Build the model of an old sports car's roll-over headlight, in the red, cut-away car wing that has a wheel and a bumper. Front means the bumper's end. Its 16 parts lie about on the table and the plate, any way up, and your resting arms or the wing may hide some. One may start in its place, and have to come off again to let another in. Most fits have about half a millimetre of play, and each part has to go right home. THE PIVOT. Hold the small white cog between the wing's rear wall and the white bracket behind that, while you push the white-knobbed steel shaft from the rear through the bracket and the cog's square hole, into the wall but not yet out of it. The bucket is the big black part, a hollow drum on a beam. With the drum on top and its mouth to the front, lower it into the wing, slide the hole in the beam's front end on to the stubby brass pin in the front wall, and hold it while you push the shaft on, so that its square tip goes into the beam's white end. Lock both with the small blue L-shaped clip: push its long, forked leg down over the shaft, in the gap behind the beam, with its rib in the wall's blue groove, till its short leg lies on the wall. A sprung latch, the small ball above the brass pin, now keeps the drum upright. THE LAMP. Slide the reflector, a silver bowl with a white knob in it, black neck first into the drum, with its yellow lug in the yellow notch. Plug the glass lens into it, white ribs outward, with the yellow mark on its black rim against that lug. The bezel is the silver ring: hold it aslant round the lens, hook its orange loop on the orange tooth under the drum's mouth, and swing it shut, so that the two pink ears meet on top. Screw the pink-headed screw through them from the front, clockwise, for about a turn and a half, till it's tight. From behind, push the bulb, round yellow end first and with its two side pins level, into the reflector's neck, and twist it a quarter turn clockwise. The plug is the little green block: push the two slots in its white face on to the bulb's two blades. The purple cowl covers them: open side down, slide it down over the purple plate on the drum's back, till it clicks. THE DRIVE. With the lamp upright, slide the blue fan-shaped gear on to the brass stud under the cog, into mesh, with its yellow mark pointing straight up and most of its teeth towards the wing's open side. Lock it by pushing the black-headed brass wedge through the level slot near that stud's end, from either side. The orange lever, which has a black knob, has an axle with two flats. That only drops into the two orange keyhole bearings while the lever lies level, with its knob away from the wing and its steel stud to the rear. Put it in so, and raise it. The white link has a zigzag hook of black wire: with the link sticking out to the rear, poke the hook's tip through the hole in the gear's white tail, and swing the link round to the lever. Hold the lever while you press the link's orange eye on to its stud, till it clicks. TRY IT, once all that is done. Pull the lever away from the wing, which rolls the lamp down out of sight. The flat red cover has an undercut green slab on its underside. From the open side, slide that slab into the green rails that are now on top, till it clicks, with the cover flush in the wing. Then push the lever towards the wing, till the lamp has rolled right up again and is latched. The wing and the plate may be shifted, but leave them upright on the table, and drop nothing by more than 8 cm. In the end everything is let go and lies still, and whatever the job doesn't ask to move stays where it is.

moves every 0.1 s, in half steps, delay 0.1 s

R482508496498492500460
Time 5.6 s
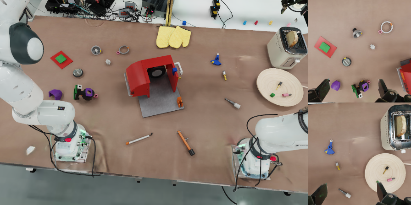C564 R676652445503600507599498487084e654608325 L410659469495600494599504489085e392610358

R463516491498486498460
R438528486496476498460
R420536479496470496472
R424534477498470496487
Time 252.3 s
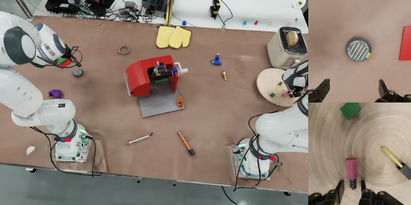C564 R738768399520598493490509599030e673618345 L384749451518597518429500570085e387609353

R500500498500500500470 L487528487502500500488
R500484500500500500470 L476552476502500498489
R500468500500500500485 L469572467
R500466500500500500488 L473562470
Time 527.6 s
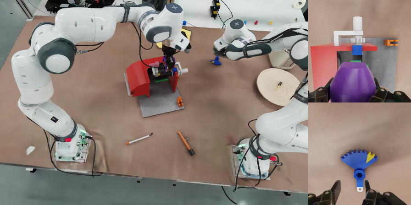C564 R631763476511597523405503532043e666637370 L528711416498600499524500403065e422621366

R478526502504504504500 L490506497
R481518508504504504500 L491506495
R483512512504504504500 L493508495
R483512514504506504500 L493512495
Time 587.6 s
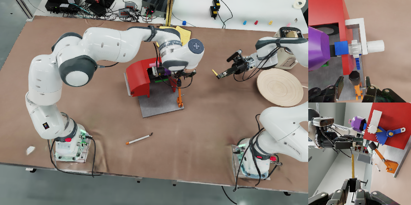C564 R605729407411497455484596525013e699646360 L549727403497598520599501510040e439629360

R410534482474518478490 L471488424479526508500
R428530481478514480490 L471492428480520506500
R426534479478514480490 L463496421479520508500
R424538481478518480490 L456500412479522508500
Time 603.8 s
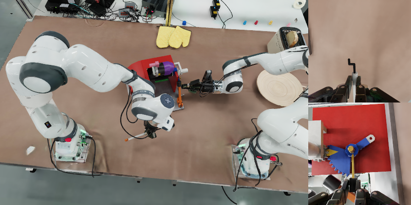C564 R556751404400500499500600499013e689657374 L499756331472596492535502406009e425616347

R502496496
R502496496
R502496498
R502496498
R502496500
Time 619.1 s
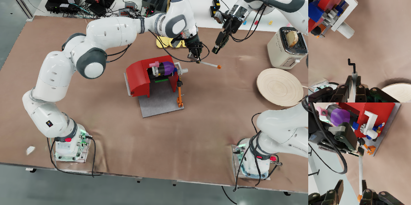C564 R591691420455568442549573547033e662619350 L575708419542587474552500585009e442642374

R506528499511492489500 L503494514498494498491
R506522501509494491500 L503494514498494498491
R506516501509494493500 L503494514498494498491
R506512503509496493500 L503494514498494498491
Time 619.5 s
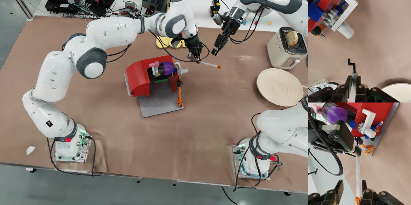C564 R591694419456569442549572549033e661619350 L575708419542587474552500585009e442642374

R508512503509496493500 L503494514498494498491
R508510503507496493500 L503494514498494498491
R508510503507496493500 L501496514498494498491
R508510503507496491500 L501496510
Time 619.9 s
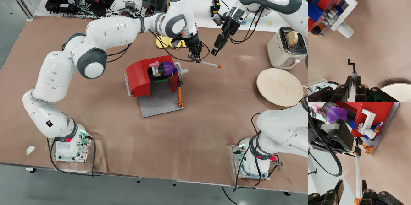C564 R590694419456569442549572549033e661619350 L575707420543587474551500586009e443642375

R508510503507496491500 L501498506
R508510503507496493500
R508508503507496493500
R508508503507496493500
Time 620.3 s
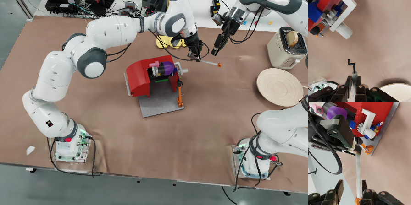C564 R591694419456569442549572549033e661619350 L575707421544586475550500587009e442642375

R508508503507496493500
R508508503507496493500
R508508503507496493500
R506508501507496493500
R504504502505498493500
R504500500504498496500
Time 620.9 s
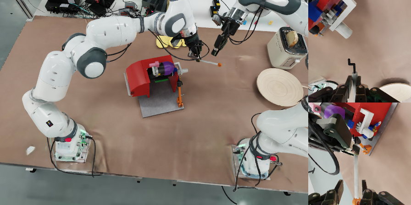C564 R591695420458571443549570551033e661619351 L575707421544586475550500587009e442642375

R506498499
R506498501
R506496501
R506496501
R504496500
R504496500
R504496500
R504496500
R502502498
R499506494
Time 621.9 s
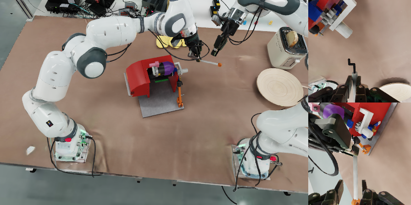C564 R591695420459571443550570552033e660619350 L575707421544586475550500587009e442642375

R493516489504502498500
R488526483
R490524483
R490522479
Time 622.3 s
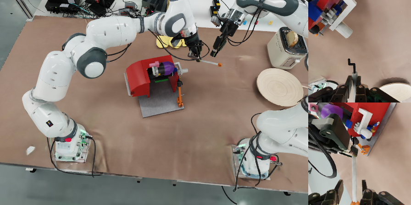C564 R590697419460572444550569553033e660618350 L575707421544586475550500587009e442642375

R488518479
R486516479
R484514479
R486508483
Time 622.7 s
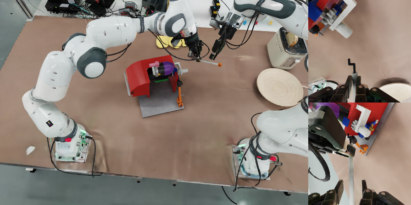C564 R590701417461573444551567553033e659617348 L575707421544586475550500587009e442642375

R484506483
R482506484
R480506482
R480504484
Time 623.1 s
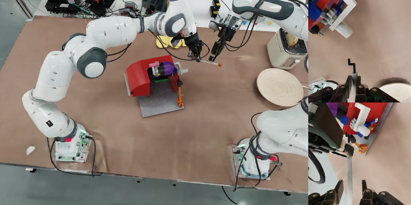C564 R589703416462574444551567554033e658617348 L575707421544586475550500587009e442642375

R483500486
R485496489
R485494491
R485494491
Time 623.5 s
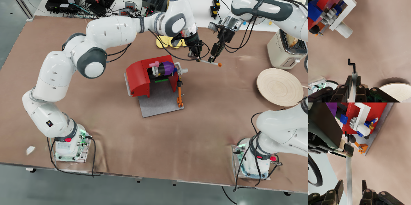C564 R589704415462574444551567554033e658617347 L575707421544586475550500587009e442642375

R485494491498504504500
R485494491498504504500
R485494491498504504500
R487494491498504504500
R487494491498504504500
R489494493
R491494495
R491496495
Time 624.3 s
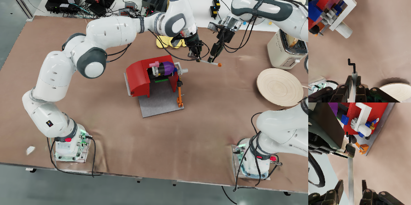C564 R588703415461574444551567553033e657616347 L575707421544586475550500587009e442642375

R491496495
R491496495
R491496495
R491496495
R496496496
R498498496
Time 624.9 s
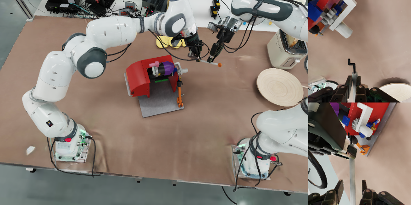C564 R587703414460573444551568553033e657616347 L575707421544586475550500587009e442642375

hold
hold
hold
hold
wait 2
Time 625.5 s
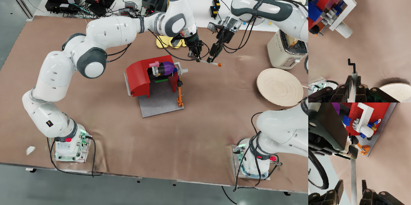C564 R587703414460573445551568552033e657616346 L575707421544586475550500587009e442642375

hold
hold
hold
hold
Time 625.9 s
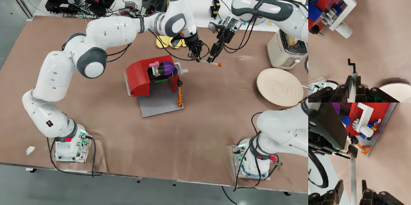C564 R587703414459573445551568552033e657616346 L575707421544586475550500587009e442642375

R500500500500500500466
R500500500500500500466
R502500500500500500466
R502500500500500500481
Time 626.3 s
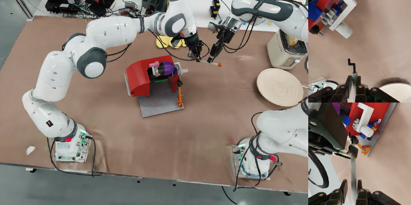C564 R587703414459573445551568552014e657616346 L575707421544586475550500587009e442642375

R500498500500500500490
R500498500500500500490
R500498500500500500491 L500500500500500500521
L500500500500500500521
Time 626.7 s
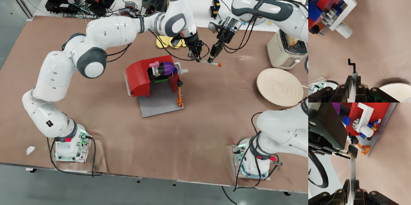C564 R587703414459573445551568552009e657616346 L575707421544586475550500587009e442642375

L500500500500500500521
L500500500500500500510
L492488505
L487474507
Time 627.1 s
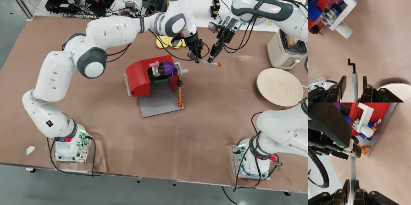C564 R587703414459573445551568552009e657616346 L575707421544586475550500587030e442642375

L475456510
L467442511
L462448500513508505500
L460460486525514508500
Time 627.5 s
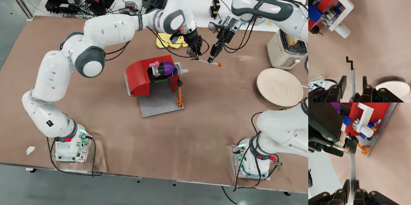C564 R587703414459573445551568553009e657616346 L573702424546586476549498587030e441640375

L461482467537520513500
L462500455546522516500
R505508506502494502491 L463510449550524517514
R509518509504490504491 L461516447550524517514
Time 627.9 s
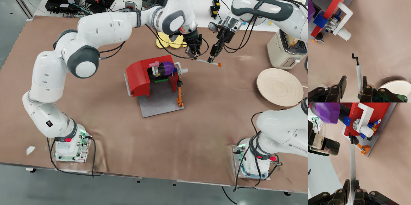C564 R587703414459573445551568553009e657616346 L570698419539591489557485581031e437632368

R520542524511482507491 L457516450548524518513
R530566537513476509491 L456516454546524518500
R528568540511478507491 L459512468536518515500
R522580544509476509491 L461510471532514515500
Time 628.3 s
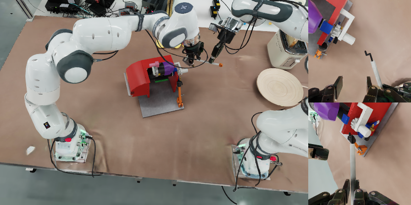C564 R591707416462575447544566561009e658617348 L567701410532595504568474568044e435626360

R515590551509474509491 L464510475532512515500
R511594553511474511491 L468512477532512515500
R499600556511472511491 L471512473532512515500
R493604555511472511491 L473514470532512517500
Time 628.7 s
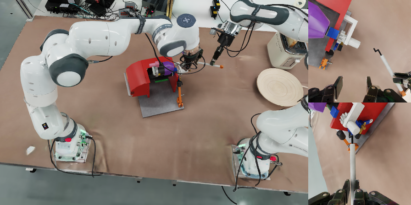C564 R595718421465577447534563570009e662621354 L563704405526595515575470559044e433623355

R487606555511472511491 L473514472532512517500
R475608551511472511491 L474516474532512517500
R466610545511470511491 L474516478532512517500
R460612542509470509491 L474518482532512517500
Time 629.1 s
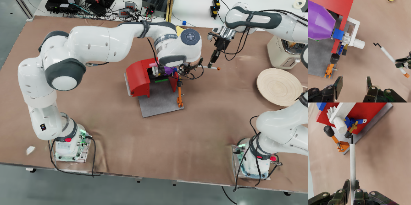C564 R594730425467579448523560577009e664627361 L561707400520595525582469549044e433622352

R449610537511468509491 L474520484532512519500
R443610531511468509491 L473522486532512523500
R442602527511470509491 L473520490530510521500
R442600523511468509491 L473526492532510525500
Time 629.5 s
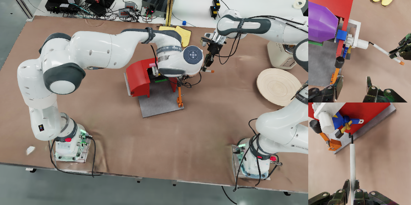C564 R589742428471581449508555583009e663634369 L558712396515592537588471538044e434621349

R442600521511468511491 L476532496535512529500
R443594517509476507491 L480542500537514535500
R445590511504484504491e468566549 L486550501540516536500
R453578508502492500491 L493554507540514536500
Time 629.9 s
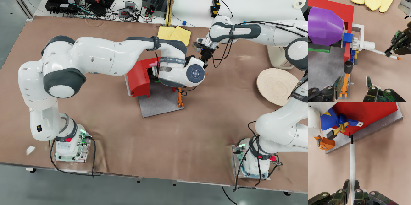C564 R582752429473582450494551586009e661640374 L553717393506587549594479526044e436622346

R461570508 L499554510538514537500
R471554511 L505534516529508527500
R481542510 L512526519528508525500
R487536511 L514516523528508525500
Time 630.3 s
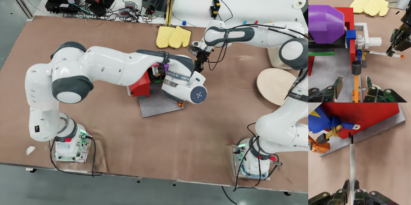C564 R577758428474582450493550586009e658643377 L550727392496579561599493516044e441626343

R491534511 L514512523526508526500
R491534511 L516512519527508528500
R489534509 L518510518524508526500
R489534507 L518508518524506526500
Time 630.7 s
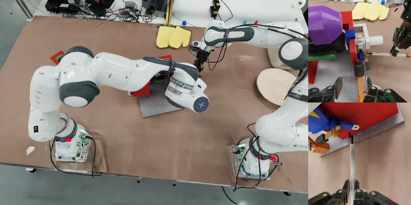C564 R577758429473582450493550586009e658644377 L549731392490572568599503511044e446630342

R489534507 L518506518522506524500
R489534507 L518504518523506526500
R489534507 L518502516525508528500
R489534507 L520498516511536557500
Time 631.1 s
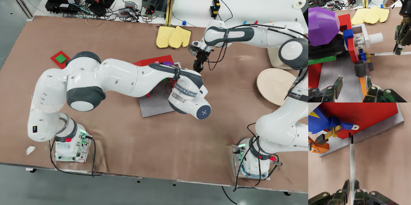C564 R577758429473582450493550586009e658644377 L548734393485566574599513509044e450635340

R489534507 L521494514500562586500
R486532505 L521488514490578605500
R488526503 L519484514492562583500
R492516503 L517484512488564587500
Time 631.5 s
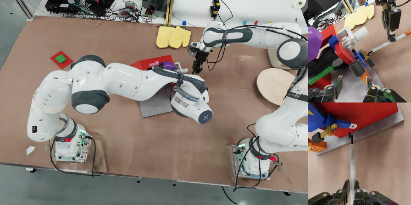C564 R576761430475583450491550586009e657646379 L548735393482561577581554476044e453638340

R498506502 L515488513485572598500
L513490513482582610500
R504494500 L513492513488562585500
R504492498 L513492513486566590500
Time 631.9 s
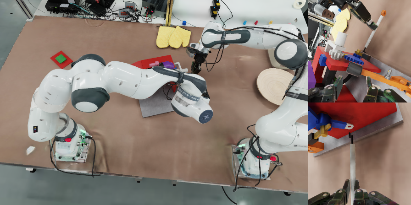C564 R576763430474582449490550586009e657649380 L548734393482561577533577446044e453638341

R504492498 L515492513485574598500
R504492498 L515492511482582610500
R504492498 L515492513488562585500
R504492496 L515494513486564590500
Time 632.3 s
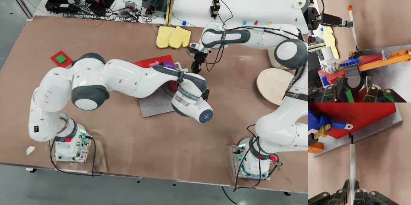C564 R576763430474582449491550586009e657649380 L548734393482561577480575436044e453638343

R504494496 L515494513485572598500
R504494496 L515496513482582610500
R504494496 L515496513488562585500
R504494496 L515496513486564590500
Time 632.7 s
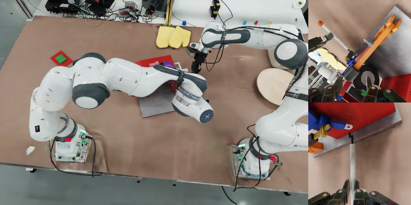C564 R576763430474582449491550586009e657649380 L548734393482561577423540451044e453638344

R504494496 L515494513483572598500
R504494496 L515494513489556577500
R504494496 L515494513494534549500
R504494496 L513494513502514522500
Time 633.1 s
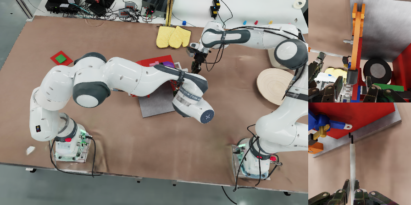C564 R576763430475582449492550586009e657649380 L548734393483561577403504475044e453639345

R504494496 L513496513505506512500
R504494496 L513494513505502508500
R506494495 L513494513505500506500
R506494495 L513494513504500504500
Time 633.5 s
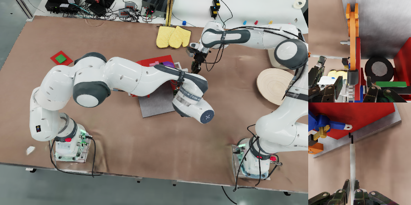C564 R575763430475582450492550586009e657649380 L549734393483561577402501478044e453639345

R506496495 L513494513506498503500
R506496495 L513494513506498503500
R505498493 L513494513506498503500
R505498493 L513494513506500503500
R505498493 L513494513506500503500
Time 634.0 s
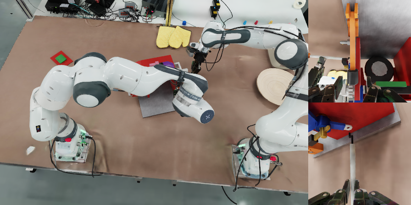C564 R575762431475583450492550586009e657648380 L549734394482561578403500478044e454639345

R505498493 L513496509
R505498493 L513494509
R505498493 L511492509
R505498493 L511494507
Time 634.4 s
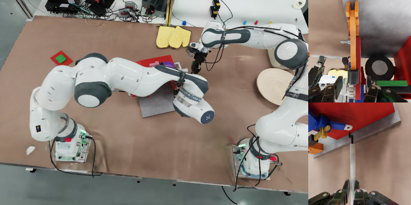C564 R575762430475583450492550586009e657648380 L549734394482559579402500478044e454640346

R506498495 L509496505
R504498498 L507496505
R504500500 L507496505
L507494505
